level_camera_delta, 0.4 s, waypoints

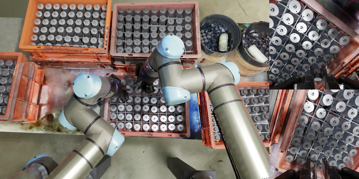R 4 785 201, -30 95 -13, 39 0 -92, 24. L -59 809 190, 32 93 20, -52 0 85, 17. Camera 1013, -2 97 22, 100 2 0

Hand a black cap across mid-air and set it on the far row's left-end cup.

R597459518502512494499 L481509517499416501498
